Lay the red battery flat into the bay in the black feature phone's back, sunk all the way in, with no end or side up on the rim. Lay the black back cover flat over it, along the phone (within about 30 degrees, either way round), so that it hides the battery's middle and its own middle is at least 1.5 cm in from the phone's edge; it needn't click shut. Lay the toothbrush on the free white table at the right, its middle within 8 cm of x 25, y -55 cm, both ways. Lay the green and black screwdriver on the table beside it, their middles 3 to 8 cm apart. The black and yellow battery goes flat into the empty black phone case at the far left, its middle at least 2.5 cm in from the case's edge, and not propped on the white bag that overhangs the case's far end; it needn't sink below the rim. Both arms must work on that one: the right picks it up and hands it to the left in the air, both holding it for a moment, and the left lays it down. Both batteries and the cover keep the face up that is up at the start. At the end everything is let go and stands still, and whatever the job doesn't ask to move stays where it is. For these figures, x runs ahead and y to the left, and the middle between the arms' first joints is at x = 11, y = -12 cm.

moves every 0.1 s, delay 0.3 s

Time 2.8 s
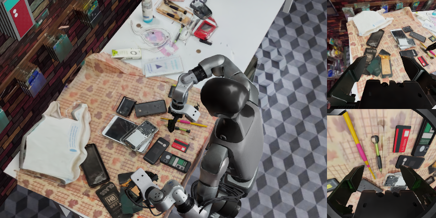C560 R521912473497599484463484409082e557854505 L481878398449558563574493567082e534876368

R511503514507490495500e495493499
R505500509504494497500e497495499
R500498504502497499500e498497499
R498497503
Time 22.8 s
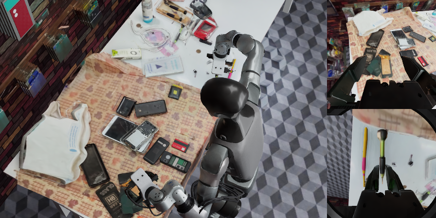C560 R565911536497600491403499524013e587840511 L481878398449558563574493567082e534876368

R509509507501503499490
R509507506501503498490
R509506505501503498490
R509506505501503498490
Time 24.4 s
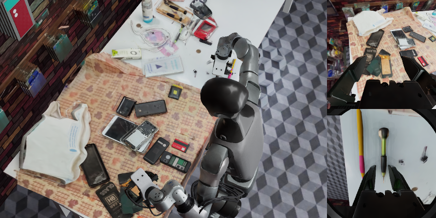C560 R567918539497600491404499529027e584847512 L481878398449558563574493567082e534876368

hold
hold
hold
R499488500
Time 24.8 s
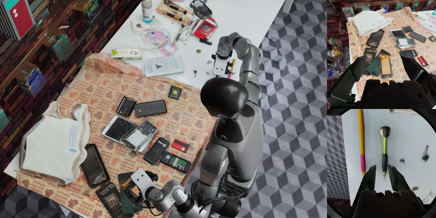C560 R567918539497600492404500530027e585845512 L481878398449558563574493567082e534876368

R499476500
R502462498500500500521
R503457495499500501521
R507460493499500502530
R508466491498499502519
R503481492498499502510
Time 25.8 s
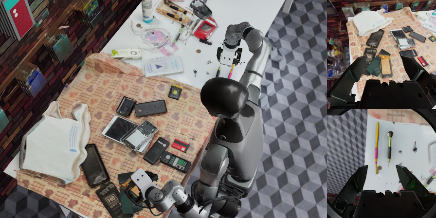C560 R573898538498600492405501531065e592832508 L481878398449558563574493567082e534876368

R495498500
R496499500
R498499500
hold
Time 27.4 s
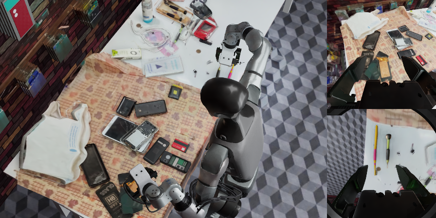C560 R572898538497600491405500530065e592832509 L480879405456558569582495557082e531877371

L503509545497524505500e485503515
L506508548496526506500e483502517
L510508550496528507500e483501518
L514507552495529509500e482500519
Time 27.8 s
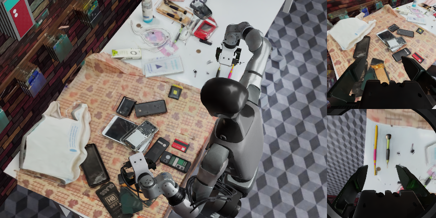C560 R572898538497600491405500530065e592832509 L480881419472558577594500534082e526878375

L519508553495531510500e482499520
L523508553494533511500e482497521
L527508552494534512500e482495522
L532509549494535514500e482494522
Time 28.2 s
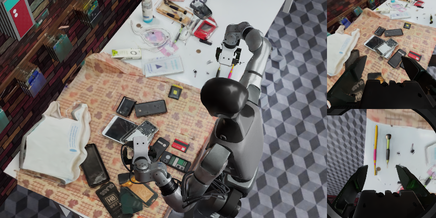C560 R572898538497600491405500530065e592832509 L484882437494559580599510500082e520878382

L535511545494535515500e483493522
L537512541493536516500e484491523
L538514536493536516500e484489524
L539517529492536516500e485488523
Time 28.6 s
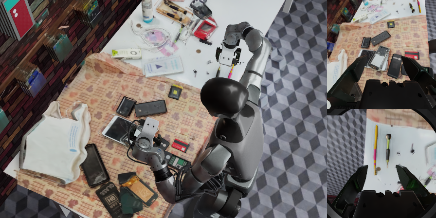C560 R572898538497600491405500530065e592832509 L494885454516565574588524459082e513876389

L538519522492535516500e487487522
L536520516491535516500e488486522
L533522510491534516500e489485521
L528524504490533516500e490484520
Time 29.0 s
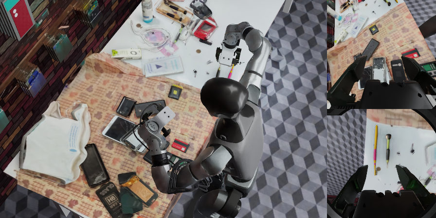C560 R572898538497600491405500530065e592832509 L507890465531576557558532425082e508872397

L523525498490531516500e491483518
L518524494490530515500e492483517
L513523490490528514500e494484516
L509521488490525513500e495485515
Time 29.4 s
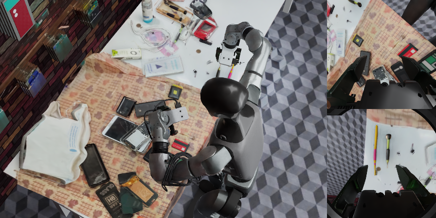C560 R572898538497600491405500530065e592832509 L517898466534588534518529406082e504867403

L504519486490523513500e496485514
L499517486490521512500e496485513
L496514486491519511500e497486511
L494512487492516509500e498488509
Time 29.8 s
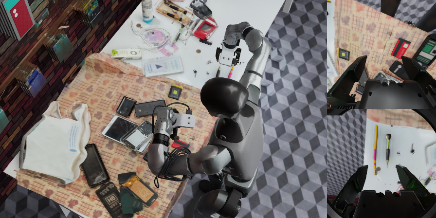C560 R572898538497600491405500530065e592832509 L521906462527595512484517403082e502862408

L494509488493513508500e498489508
L494506491495510507500e499491507
L494503495496508505500e499492505
L495500499498505504500e500495504
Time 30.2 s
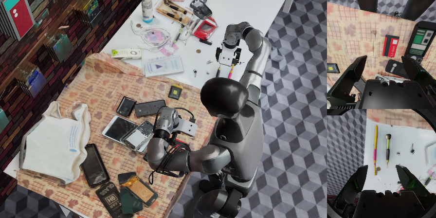C560 R572898538497600491405500530065e592832509 L520911456518598496464503407082e501858411

L496498502500503502500e500496503
L498496504
L498496504
L497496505
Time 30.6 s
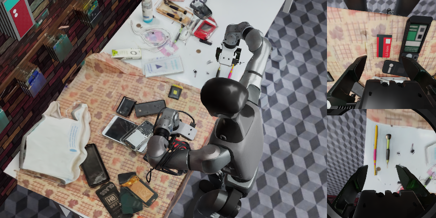C560 R572898538497600491405500530065e592832509 L519913453514599490458497409082e501856412

L497496505
L498496504
L500497503
L500498502
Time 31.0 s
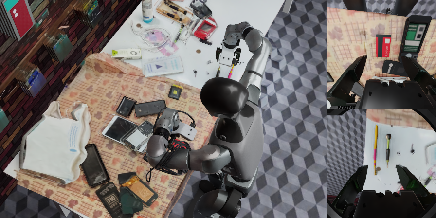C560 R572898538497600491405500530065e592832509 L519912454513599491458497410082e501856412

hold
hold
hold
hold
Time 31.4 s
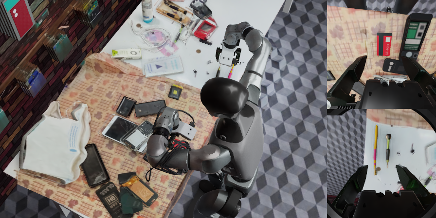C560 R572898538497600491405500530065e592832509 L518912454513599491457498410082e501855413

L501503500500500500466
L501505500500500500466
L501506500500500500478
L500508499500499501495
L500509499e500496503
L500509499e500495504
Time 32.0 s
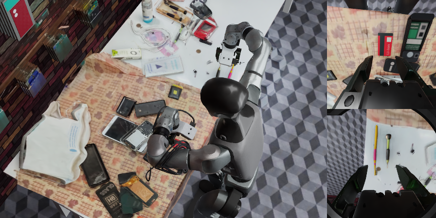C560 R572898538497600491405500530065e592832509 L519912455513599492457498410049e501855413

L501509497
L502510497
L501508498
L501509498
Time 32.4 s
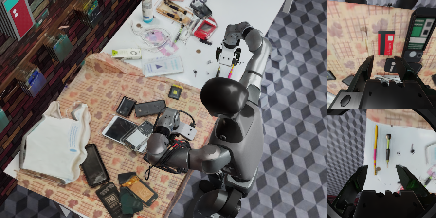C560 R572898538497600491405500530065e592832509 L518914455511599493457498410048e501855414

L500509497
L500509497
L499509498
L500509498
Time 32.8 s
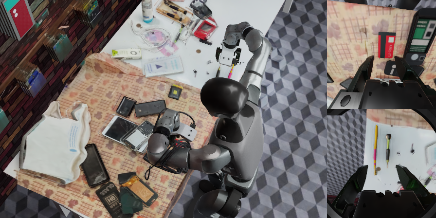C560 R572898538497600491405500530065e592832509 L519916455512599493458499409048e501856414

L500509498
L499509498
L497509499
L497507498
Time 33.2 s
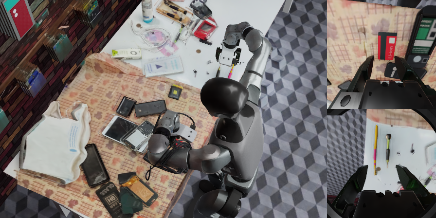C560 R572898538497600491405500530065e592832509 L519919455512599493458499409048e502857415

L498505498499500500478
L500503498499500500478
L500503498499500500487
L500503498499500500489
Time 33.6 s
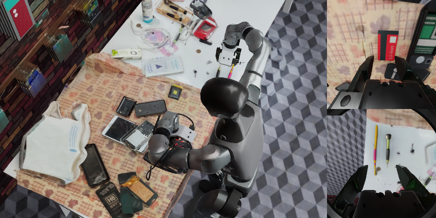C560 R572898538497600491405500530065e592832509 L518920455512599493458498409039e502857415

L500503498499500500489
L500500500500500500489
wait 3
L499490500
L499478500
L498476486499500503490
L498480474498499504490
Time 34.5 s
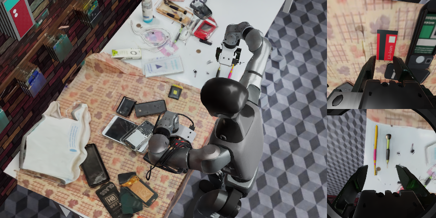C560 R572898538497600491405500530065e592832509 L518920456511599493458498409038e502856414

L500489477498499504490
L500495479499500504490
L498499478499500505490
L495500475499500506490e498489484
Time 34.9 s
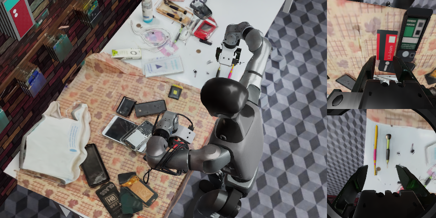C560 R572898538497600491405500530065e592832509 L516912449507599491460495408038e500852409

L498501479498501505490e499490489
L499502483498501504490
L500503485
L499502488499500502490
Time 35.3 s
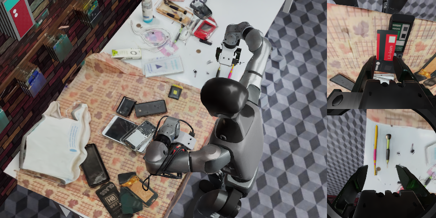C560 R572898538497600491405500530065e592832509 L515912443501600491461492408038e499850404

L499502489
L500502491499501502490
L500502491
L500502491
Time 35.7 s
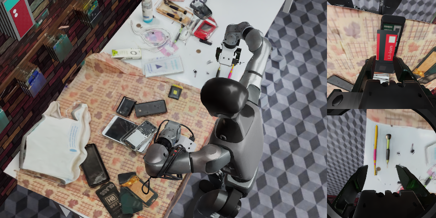C560 R572898538497600491405500530065e592832509 L514912439498599490461490408038e499848401

L499502491499500501490
L500502493
L501502495e500496501
L502502497e500497502
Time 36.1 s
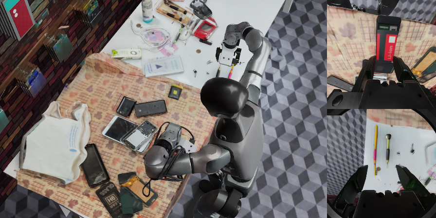C560 R572898538497600491405500530065e592832509 L513912437496599490461489408038e499848400

L502501497
L503502497
L503501496
L502501497
